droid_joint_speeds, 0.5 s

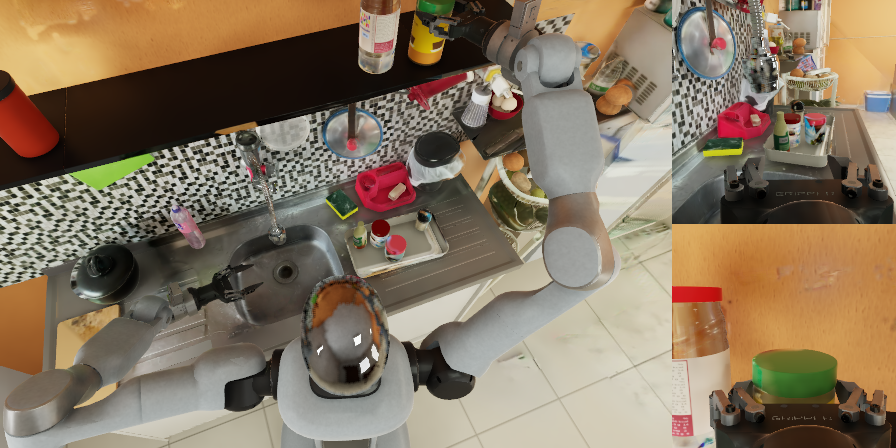R joints -86 -59 59 57 136 -28 -31, 664 -232 786, 85 53 -8, 53 -85 0, 80. L joints 31 28 46 -120 -81 -32 48, 320 242 209, 46 -86 -21, -88 -47 0, 66. Camera -177 11 1243, 54 -1 -84, -5 -100 -2

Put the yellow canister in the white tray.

[-0.04, -0.07, 0.01, -0.18, 0.00, -0.10, -0.08, 0.38, 0.00, 0.00, 0.00, 0.00, 0.00, 0.00, 0.00, 0.35]
